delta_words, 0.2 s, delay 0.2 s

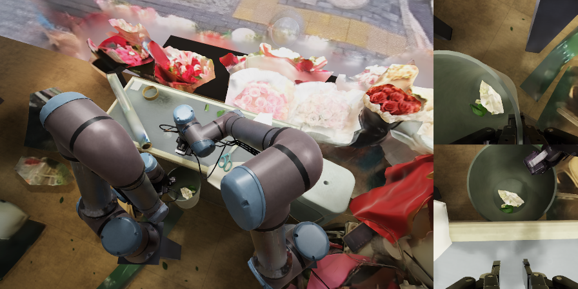R -132 985 478, 0 100 1, -93 -1 37, 29. L -267 1109 347, 7 100 0, -98 7 -16, 5. Camera 1033, -2 89 46, 100 2 0

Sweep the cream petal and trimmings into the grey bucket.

R right 95 away 139 cw 6 close 13 L tipaway 0 close 5
